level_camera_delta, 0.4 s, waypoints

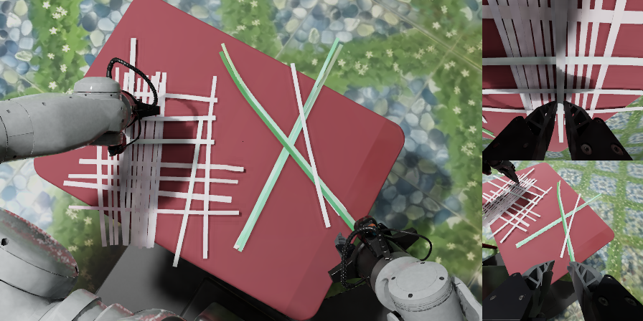R 186 1012 67, -22 87 44, 90 0 44, 27. L -223 1153 333, 0 95 31, -100 0 2, 9. Camera 1172, 0 98 19, 100 0 0

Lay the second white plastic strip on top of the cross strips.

R500500500500500500501 L501501500501500500515
